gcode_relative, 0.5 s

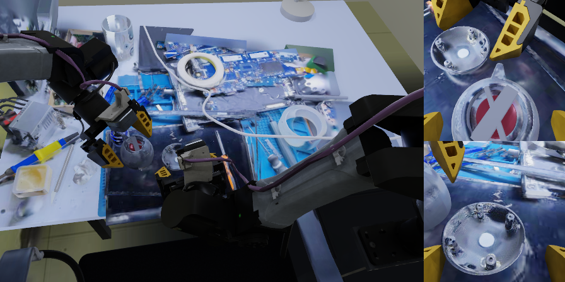R 215 -54 20, 90 21 -37, 23 -97 2, 76. L 259 47 39, -55 -60 -58, -76 65 4, 82. Camera -77 -12 572, 52 -16 -84, -17 -98 9

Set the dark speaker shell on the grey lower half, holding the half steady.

T1 G91 G1 X0.0 Y0.1 Z-0.4 A0.1 B0.0 C0.0 S60.9
T2 G91 G1 X0.0 Y-0.1 Z0.6 A-0.1 B-0.2 C-0.1 S66.7
